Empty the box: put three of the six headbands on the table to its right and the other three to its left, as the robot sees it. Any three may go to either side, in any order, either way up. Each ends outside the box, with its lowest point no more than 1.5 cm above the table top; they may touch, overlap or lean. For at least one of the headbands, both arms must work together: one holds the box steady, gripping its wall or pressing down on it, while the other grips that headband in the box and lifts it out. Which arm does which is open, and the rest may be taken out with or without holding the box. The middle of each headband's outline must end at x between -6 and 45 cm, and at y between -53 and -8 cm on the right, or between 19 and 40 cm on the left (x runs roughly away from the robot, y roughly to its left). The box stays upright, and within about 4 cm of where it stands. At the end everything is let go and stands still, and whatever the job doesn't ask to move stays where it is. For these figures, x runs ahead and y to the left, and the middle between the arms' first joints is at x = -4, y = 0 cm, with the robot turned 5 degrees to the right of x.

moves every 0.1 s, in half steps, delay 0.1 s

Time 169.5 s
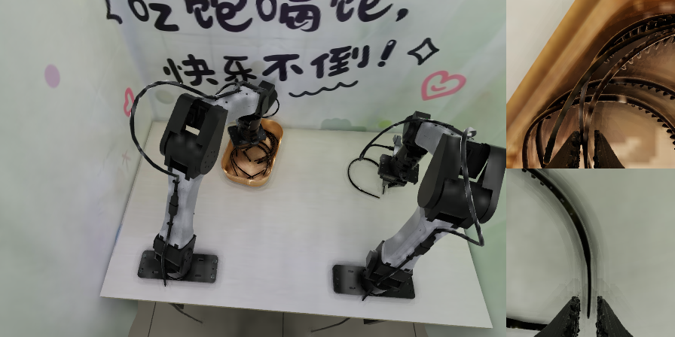C559 R602705358501600499595499467014 L494703388486599509593510534008

hold
L500496498
L498496500
L498496500
L498496500
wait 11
R500470502 L500482496
R500440502 L501468492
R479402508504498502500 L499442484502500496497
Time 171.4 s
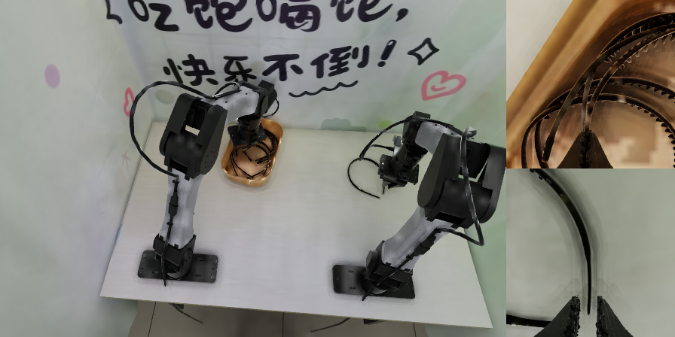C559 R602704357501600498594499467014 L494703388487599509593509534003

R455378510506496501500 L498420476503500492497
R407394512512490503500 L489396471505500488497
R373422513514488505500 L477384464503502484497
R350460511515488509500 L427418472499506490497
R349478519517492511500 L386456482494510497497
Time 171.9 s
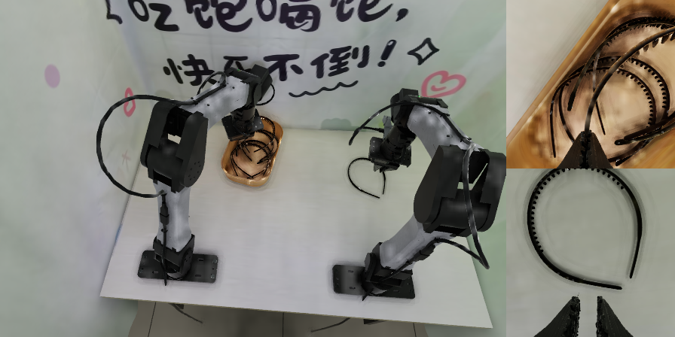C559 R587688362501600502597500476014 L492685385495599516594499535003

R352484527519496510500 L355494491490514501497
R355484535523498512500 L351512497490518503497
R354484547527498512500 L358516502492524501497
R350484555529498513500 L366512510498528500497
R347486564531498513500 L389540516502528498497
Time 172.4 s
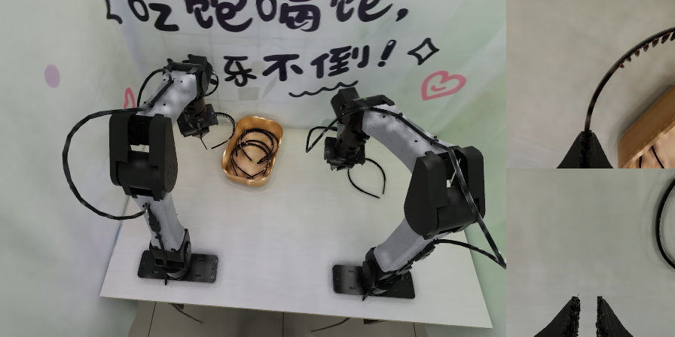C559 R556687362496600506599504487014 L460682385495599511594501535003

R345490566529496513500 L409568518504526498497
R345490566529496513500 L454582522506524497498
R345486568529496513500 L483584530508518499497
R345486568531496513500 L503564534508514499497
R347484568531494513500 L507544532506510497497
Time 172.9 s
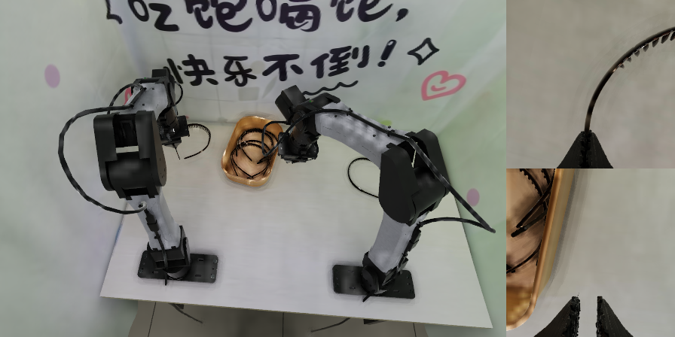C559 R525688369489598515599511498014 L444693383496599510596502527003

R353492565529496511500 L509524531506506497497
R359498563527498512500 L508520525504504498497
R382506555523502508500 L510520521
R406510548519504506500 L510520519
R443502541517506507500 L507516515
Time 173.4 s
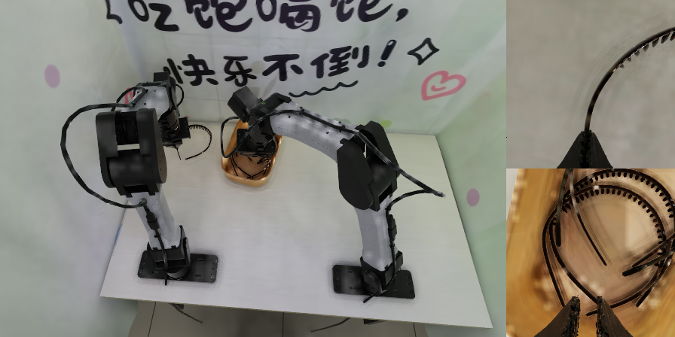C559 R498690375484596522599515505014 L444696385496599512597501524003

R471492535515506507500 L505506512
R487486529514504505500 L505498510
R487484529514504505500 L503496508
R487484529514504505500 L503496506
R485484529515502507500 L500496504
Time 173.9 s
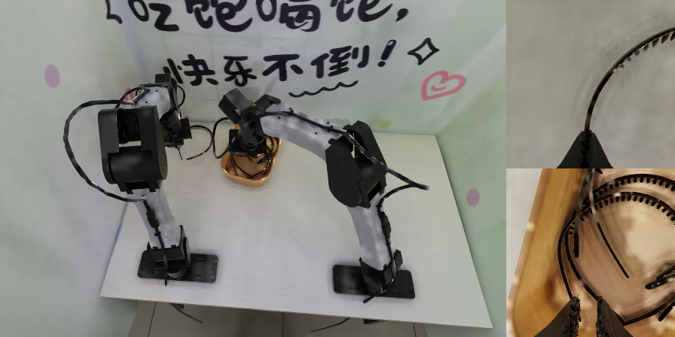C559 R494692376484596523599515504014 L444698386497599512597500524003

R486488525512502505500 L500496504
R489492517508500505500 L500496504
R493494511
R496498504
hold
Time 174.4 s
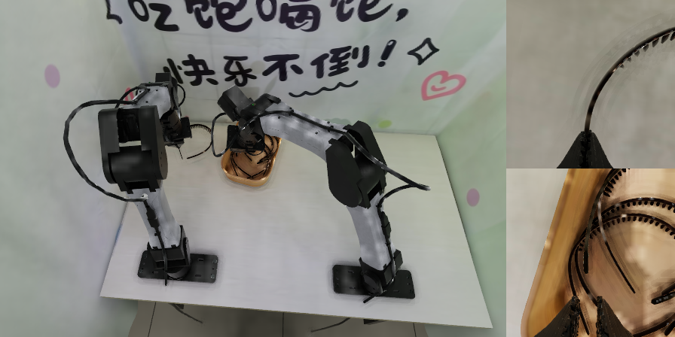C559 R492690380482594529598518504014 L444697387497599513597500524003

hold
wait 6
R491520507 L500516498
R481540516502498502500 L500532500
R479552518 L500544498
R481554518500498500500 L499550494
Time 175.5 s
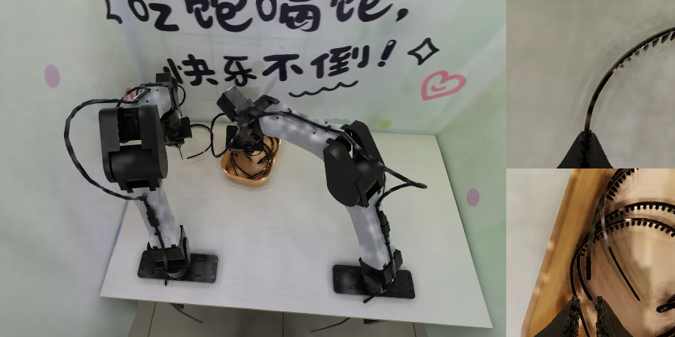C559 R491693381482594530598518504014 L444698388497599513597500524003

R485548513 L501542488
R487548513 L499528490
R487544513 L499518490
R489540513 L499516490
R493528511 L501516486
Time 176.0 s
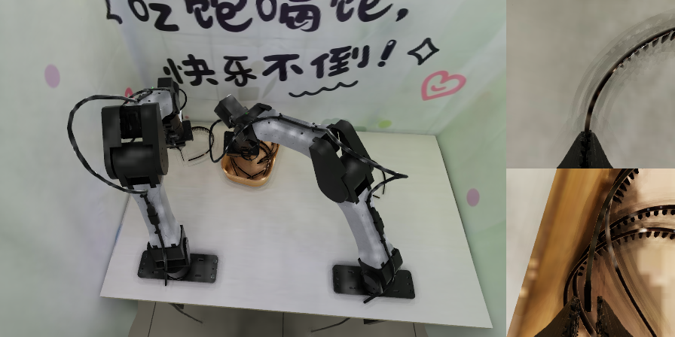C559 R489702383482594529598517504014 L444702388497599514597500524003

R496518504 L501516484
R500516500 L499512486498500500515
R502516498 L499506492500500500514
R504518496 L498500498500500500511
R504518496
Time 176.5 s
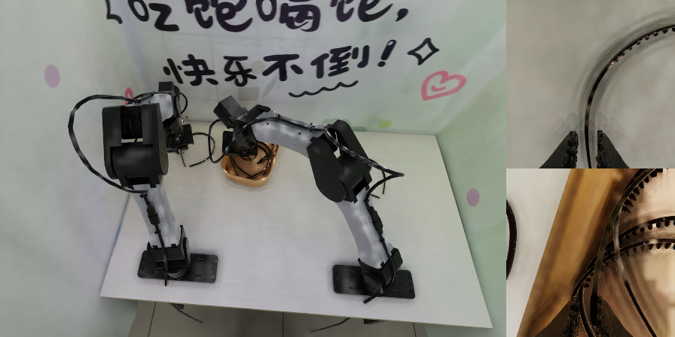C559 R488703384481593531598519504014 L445705386497599512597500524016

R504518496 L498496502
R504514496 L498496502
R502508496
L498496502
R498500498498500500486
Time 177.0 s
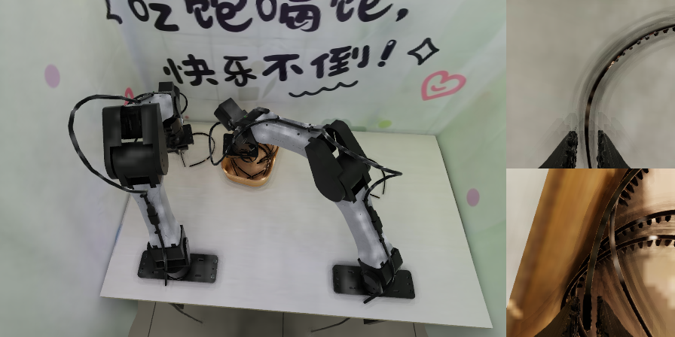C559 R488705384482594530598518505014 L445705386497599512597500524016

R498500500498500500486
hold
L500496502
L500496502
L500496504
L500496504
L500496504
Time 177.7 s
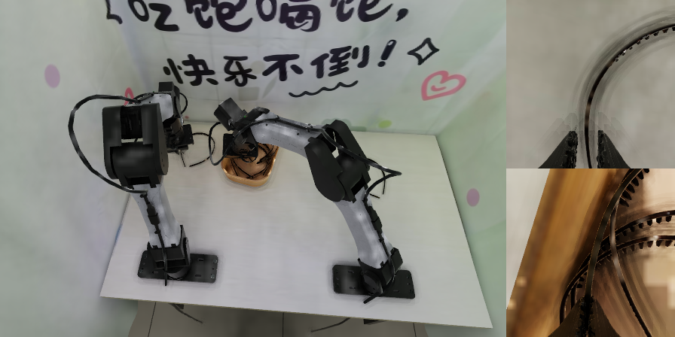C559 R488705384482594529598517505004 L445705386497599512597500523016

L500496504
L500496504
hold
hold
hold
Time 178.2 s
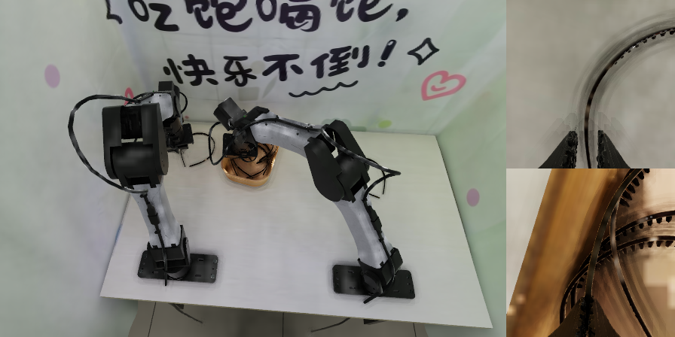C559 R488705384482594529598517505004 L445704387497599513597500523016

hold
R500484496 L500470500
R499470492 L500438500
R499442486499500494497 L522408494498508500500
R498418480501502490497 L545390482496516500500
R502388472503502486497 L580410469490540499500
R507416469503502486497 L565448464488534499500
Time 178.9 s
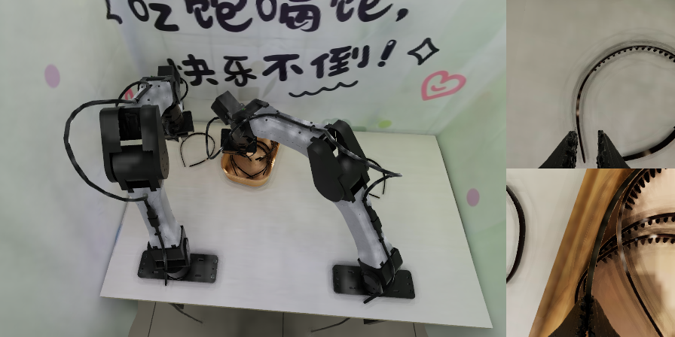C559 R487698384482594528598517505004 L448691391497599517598500518016

R518450474503502486497 L537484461484522499500
R527474484501504488497 L509500463486508499500
R524476494503504490497 L498498472490504501500
R516472499507504493497 L498498478494502501500
R512470503508502497497 L498498482494502501500
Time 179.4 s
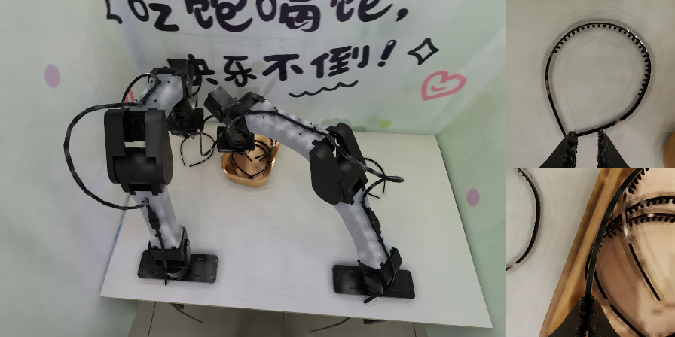C559 R487693380487596526599512506004 L455687388499599513600500506016

R508472503508502499497 L499496484
R504474502506500499497 L499496488
R502474500 L499496492
R500476498 L498496496
R496482498
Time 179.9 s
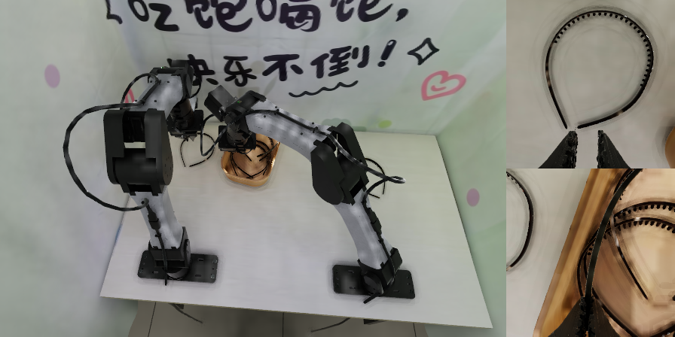C559 R488691380490595528599509505004 L455687386499599511600500505016

R496492498
hold
R498504500
R498504500 L498504498
hold
R498504500
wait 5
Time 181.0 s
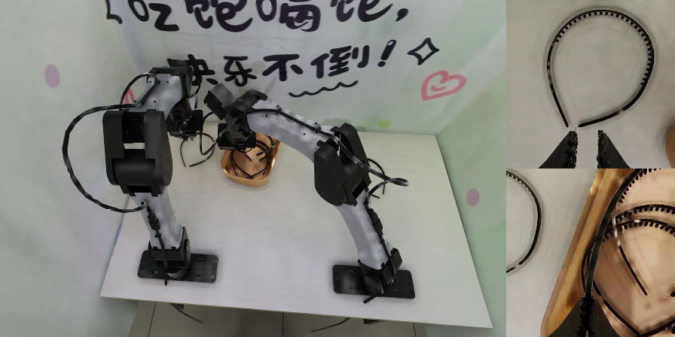C559 R488689380489595530599510505004 L455687386499599511600500505016

R500504500
R500506500
R500504500
R528484494500500496497 L526500500498514500500
R553466487499502494497 L550498498496528498500
R605462483499500494497 L586498494494548499500
R647460483500498498497 L616496490490564499500
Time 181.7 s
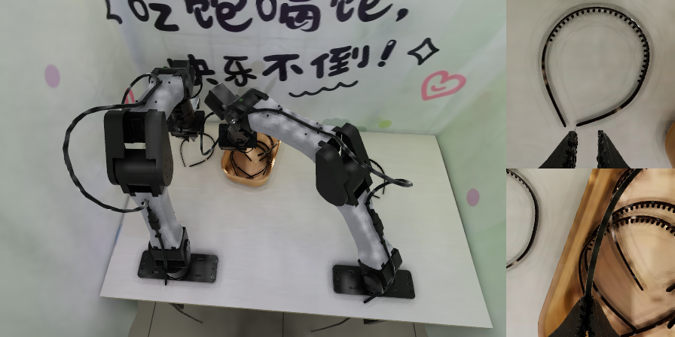C559 R490687378490595529599509505004 L458687385499599510600501499016

R676470495502496502497 L632496490488574497500
R671480509505494510497 L634496494486576497500
R655496508505488514497 L632506490484576499500
R643504503505484514497 L633510484480578500500
R619538504507482513497 L629516483482570502500
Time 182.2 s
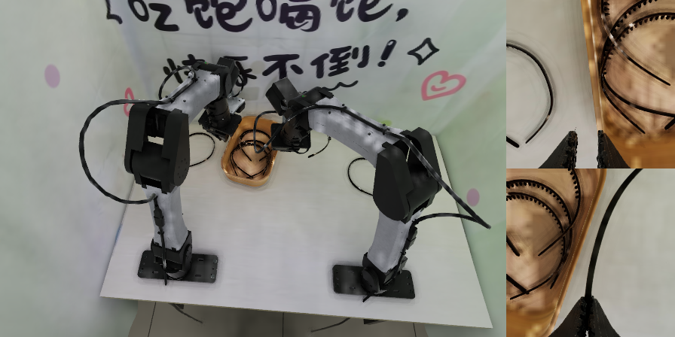C559 R527683375493596526600507502004 L483685384504600506588499453016

R599568503507482513497 L625520483482562502500
R551586506507484511497 L605530481486540501500
R515586513509486511497 L589536482488522501500
R490550521513488511497 L553530485490508501500
R486530521511490511497 L530520495492502501500
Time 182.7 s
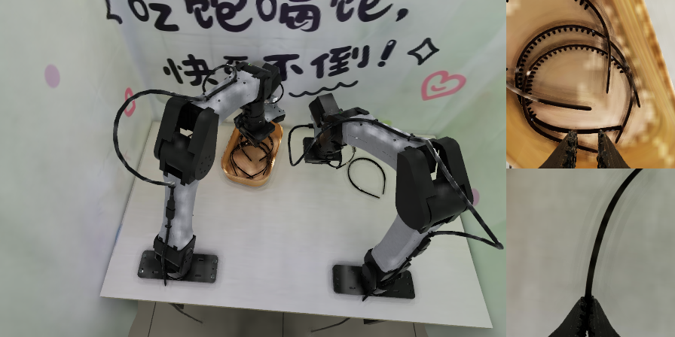C559 R546696373490596525599509506004 L505688381504600499569497427016

R489520517507494507497 L516512501494498501500
R493522509503496506497 L514510503
R496524500 L514512501494498501500
R498526500 L514512501494498501500
R498522498 L510512499494498503500
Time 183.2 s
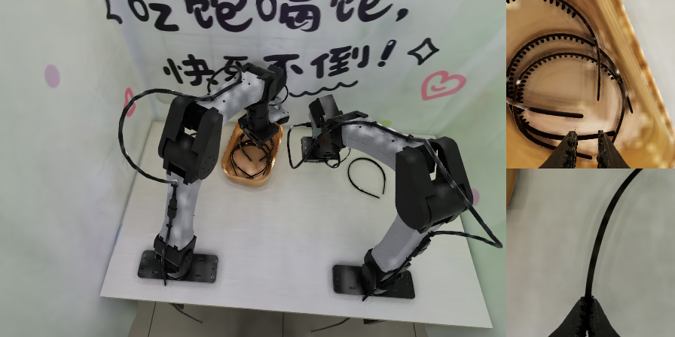C559 R544696375487595529599511509004 L507689382504600499568496427016

R498514498 L504508496
R500506500 L504502496
L504500496
L504500498
hold
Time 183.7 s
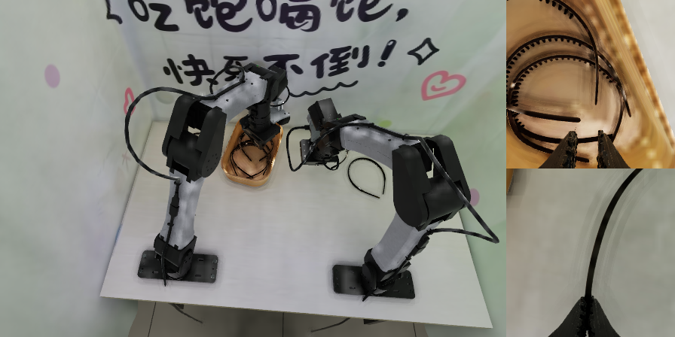C559 R543699375485595528599513510004 L508690381503600497569495427016

hold
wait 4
R502514498 L508520503497500494500
R502528500 L517542507495500486500
R502538500 L515554507495500488500
R498540504 L511558507499500492500
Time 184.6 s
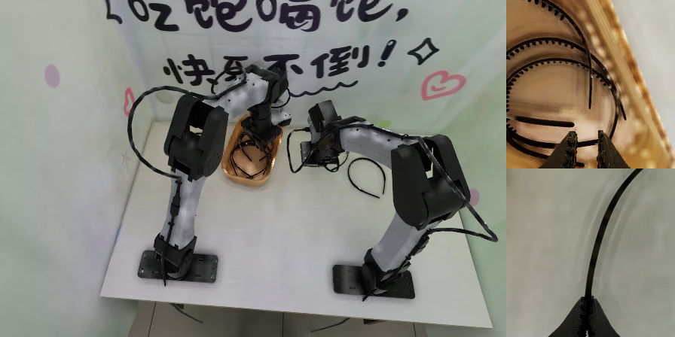C559 R544701374485595527599512510004 L509692381505600494568492428016

R497522508 L507556505
R495508512 L505552506
R495498512 L505552506
R497498508 L502552502502502498500
R499498506 L500540502
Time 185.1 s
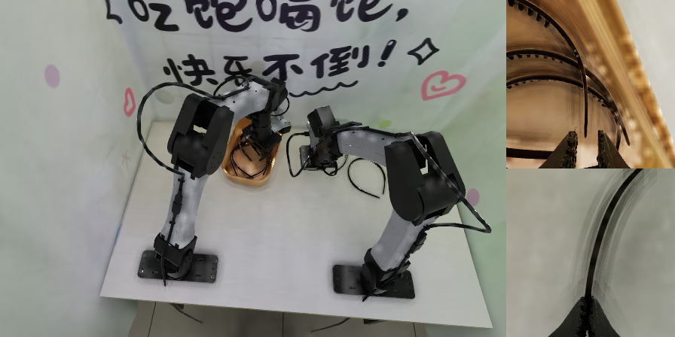C559 R544705375485595527599512510004 L510701380506599492568490428016

R498500504 L498528502
R498500502502500500514 L498518502
R498500502502500500512 L498514502
R500500500500500500509 L498512502
L498512502
